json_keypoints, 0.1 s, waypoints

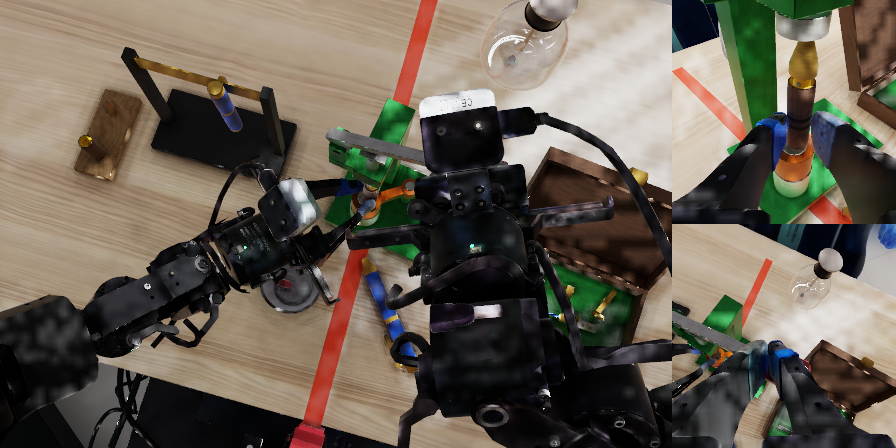R 321 -69 312, 76 11 -64, 33 -91 23, 0. L 327 3 105, 69 -70 -18, -71 -70 1, 16. Camera 135 -21 818, 21 6 -98, 27 -96 0
{"right": {"points": [229.8, -82.7, 389.0, 317.9, -60.3, 310.0, 324.5, -78.6, 314.7]}, "left": {"points": [243.9, 87.0, 126.4, 314.3, -9.4, 104.7, 339.5, 15.7, 104.4]}}

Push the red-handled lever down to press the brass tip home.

{"right": {"points": [229.6, -84.2, 388.7, 317.6, -60.7, 309.9, 324.3, -79.0, 314.4]}, "left": {"points": [243.9, 89.1, 126.0, 320.6, -1.2, 104.4, 334.6, 13.0, 104.3]}}
